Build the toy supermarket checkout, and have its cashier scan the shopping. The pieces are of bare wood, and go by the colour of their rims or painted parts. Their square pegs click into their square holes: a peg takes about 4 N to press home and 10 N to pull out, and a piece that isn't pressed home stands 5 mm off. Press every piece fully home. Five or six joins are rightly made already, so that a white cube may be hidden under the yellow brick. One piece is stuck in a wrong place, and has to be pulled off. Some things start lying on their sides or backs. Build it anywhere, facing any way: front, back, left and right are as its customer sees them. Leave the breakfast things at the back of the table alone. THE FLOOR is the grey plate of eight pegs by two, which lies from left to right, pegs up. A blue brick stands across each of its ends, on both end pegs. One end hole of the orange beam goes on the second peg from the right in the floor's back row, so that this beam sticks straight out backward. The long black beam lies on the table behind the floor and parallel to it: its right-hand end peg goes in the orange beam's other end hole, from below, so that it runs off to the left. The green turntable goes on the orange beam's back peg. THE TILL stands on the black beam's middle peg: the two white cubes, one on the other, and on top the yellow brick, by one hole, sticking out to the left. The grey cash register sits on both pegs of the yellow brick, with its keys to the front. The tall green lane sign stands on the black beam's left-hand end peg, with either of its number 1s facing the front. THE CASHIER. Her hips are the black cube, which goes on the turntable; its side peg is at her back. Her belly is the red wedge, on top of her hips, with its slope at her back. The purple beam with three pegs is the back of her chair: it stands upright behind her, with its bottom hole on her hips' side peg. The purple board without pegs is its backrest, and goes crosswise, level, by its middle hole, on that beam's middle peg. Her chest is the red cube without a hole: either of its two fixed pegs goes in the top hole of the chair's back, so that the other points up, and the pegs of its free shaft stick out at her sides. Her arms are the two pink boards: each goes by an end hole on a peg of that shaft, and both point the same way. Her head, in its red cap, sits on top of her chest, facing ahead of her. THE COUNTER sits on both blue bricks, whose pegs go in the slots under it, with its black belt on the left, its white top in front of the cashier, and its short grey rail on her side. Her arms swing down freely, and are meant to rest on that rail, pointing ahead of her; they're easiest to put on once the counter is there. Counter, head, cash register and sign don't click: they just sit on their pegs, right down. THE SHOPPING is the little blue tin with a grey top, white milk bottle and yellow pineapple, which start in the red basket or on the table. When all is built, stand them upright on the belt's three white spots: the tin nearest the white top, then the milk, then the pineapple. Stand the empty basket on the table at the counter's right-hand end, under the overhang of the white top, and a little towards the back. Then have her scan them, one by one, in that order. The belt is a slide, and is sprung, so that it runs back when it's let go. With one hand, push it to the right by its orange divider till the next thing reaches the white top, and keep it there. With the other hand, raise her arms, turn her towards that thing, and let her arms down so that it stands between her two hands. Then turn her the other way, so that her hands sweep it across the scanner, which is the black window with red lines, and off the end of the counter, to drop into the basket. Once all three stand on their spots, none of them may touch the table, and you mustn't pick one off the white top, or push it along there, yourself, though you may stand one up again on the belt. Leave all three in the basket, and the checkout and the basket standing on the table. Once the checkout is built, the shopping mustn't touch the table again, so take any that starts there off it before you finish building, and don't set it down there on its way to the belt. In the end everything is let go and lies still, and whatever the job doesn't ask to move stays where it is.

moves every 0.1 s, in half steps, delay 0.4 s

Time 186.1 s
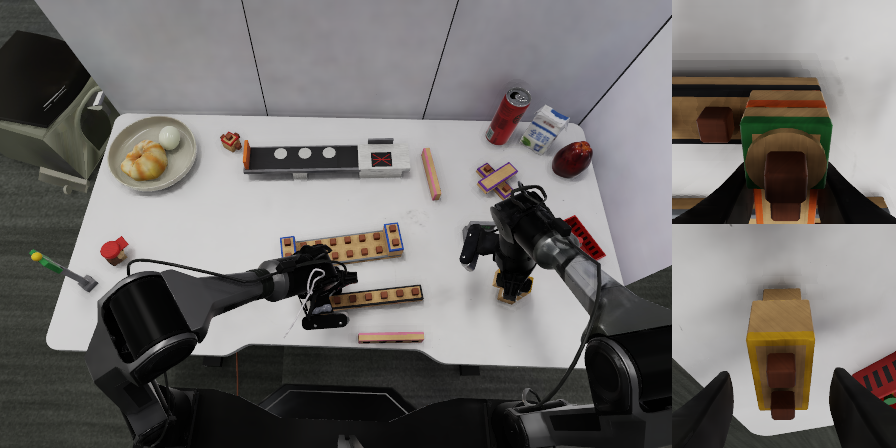C565 R583690309533594486537501593049 L487706312498599516401500487031

L496484508
L495484510
L495484512
L495482512
